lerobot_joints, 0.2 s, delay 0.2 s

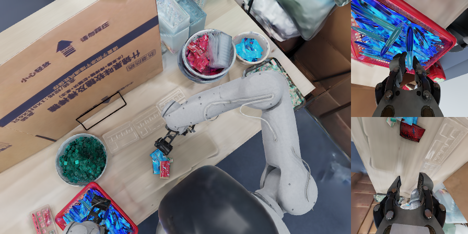R joints 32 -67 -49 -102 -14 -29 43, 385 -138 159, 2 0 -100, 96 26 2, 44. L joints -34 -10 61 -125 22 -7 -56, 245 344 128, 0 0 -100, -81 -58 0, 14. Camera 191 10 1306, 20 -15 -97, -59 -80 0
{"right_j1.pos": 31.6, "right_j2.pos": -66.6, "right_j3.pos": -49.0, "right_j4.pos": -101.6, "right_j5.pos": -13.9, "right_j6.pos": -29.2, "right_j7.pos": 42.7, "right_grip.pos": 37, "left_j1.pos": -33.8, "left_j2.pos": -10.1, "left_j3.pos": 61.0, "left_j4.pos": -124.7, "left_j5.pos": 22.2, "left_j6.pos": -7.0, "left_j7.pos": -56.0, "left_grip.pos": 11}

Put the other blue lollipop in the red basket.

{"right_j1.pos": 24.0, "right_j2.pos": -73.0, "right_j3.pos": -45.3, "right_j4.pos": -102.0, "right_j5.pos": -24.3, "right_j6.pos": -31.7, "right_j7.pos": 40.9, "right_grip.pos": 38, "left_j1.pos": -26.7, "left_j2.pos": -8.3, "left_j3.pos": 57.7, "left_j4.pos": -119.6, "left_j5.pos": 26.9, "left_j6.pos": -11.1, "left_j7.pos": -52.4, "left_grip.pos": 0}
